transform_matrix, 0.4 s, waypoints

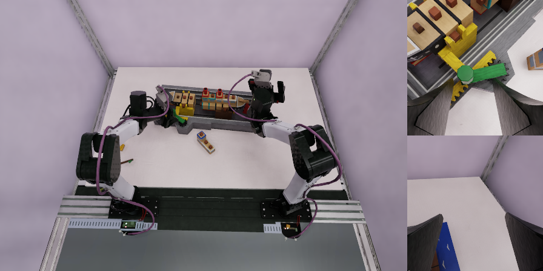R 469 -264 214, 88 -47 3, -44 -82 36, 85. L 391 172 103, 55 -70 -45, -78 -63 3, 54. Camera -168 6 935, 48 2 -88, 2 -100 -2
right matrix: 0.143 -0.444 0.885 0.469 0.332 -0.820 -0.465 -0.264 0.932 0.360 0.031 0.214; gripper: 0.085
left matrix: 0.309 -0.776 0.550 0.391 -0.332 -0.630 -0.702 0.172 0.891 0.034 -0.452 0.103; gripper: 0.054

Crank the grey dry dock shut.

right matrix: 0.143 -0.444 0.884 0.469 0.333 -0.820 -0.466 -0.264 0.932 0.361 0.030 0.214; gripper: 0.086
left matrix: 0.285 -0.759 0.585 0.406 -0.329 -0.651 -0.684 0.168 0.900 0.003 -0.436 0.110
